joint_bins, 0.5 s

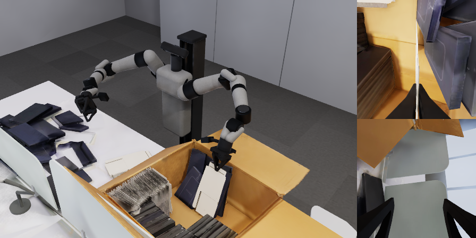R joints -53 47 -34 -110 -2 -2 -29, 621 -8 315, 61 76 -23, 36 -1 93, 59. L joints -15 124 -16 -79 30 -44 -61, 409 599 231, 35 -1 -94, -94 2 -35, 2. Torso joints 437. Base. Camera 1350 1276 1263, -60 -57 -56, -69 72 0

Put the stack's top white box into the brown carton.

128 128 128 128 128 128 128 171 127 129 127 126 128 131 128 85 128 128 128 128
